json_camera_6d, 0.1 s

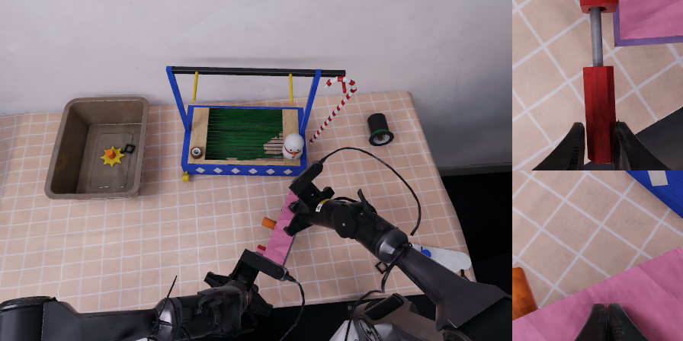R 92 88 796, -37 3 93, 72 -63 31, 0. L -28 255 728, 11 19 98, 89 42 -18, 16. Camera 856, 2 -43 -90
{"right": {"position": [0.092, 0.088, 0.796], "rotation": [-0.589, -0.780, -0.213, 0.717, -0.626, 0.307], "gripper": 0.000}, "left": {"position": [-0.028, 0.255, 0.728], "rotation": [0.444, -0.888, 0.121, 0.889, 0.421, -0.177], "gripper": 0.016}}

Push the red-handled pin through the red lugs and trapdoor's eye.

{"right": {"position": [0.092, 0.092, 0.796], "rotation": [-0.600, -0.776, -0.194, 0.707, -0.628, 0.325], "gripper": 0.000}, "left": {"position": [-0.023, 0.251, 0.729], "rotation": [0.431, -0.895, 0.114, 0.895, 0.409, -0.179], "gripper": 0.000}}
